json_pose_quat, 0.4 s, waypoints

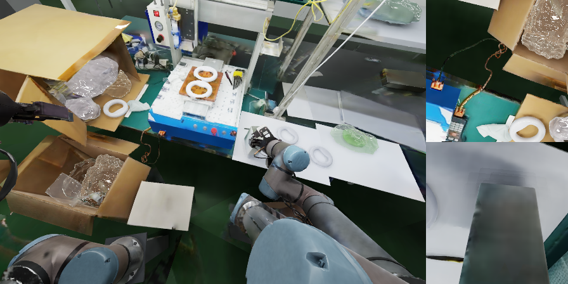R 419 -331 131, 68 -4 -73, 6 100 0, 60. L 368 358 424, 49 -2 -87, 1 100 -2, 88. Camera 73 -1 760, 48 -13 -87, -13 -99 8
{"right": {"position": [0.419, -0.331, 0.131], "rotation": [0.366, 0.029, 0.930, -0.012], "gripper": 0.060}, "left": {"position": [0.368, 0.358, 0.424], "rotation": [0.253, 0.002, 0.967, -0.009], "gripper": 0.088}}

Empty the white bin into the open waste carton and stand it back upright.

{"right": {"position": [0.419, -0.331, 0.120], "rotation": [0.366, 0.029, 0.930, -0.010], "gripper": 0.021}}
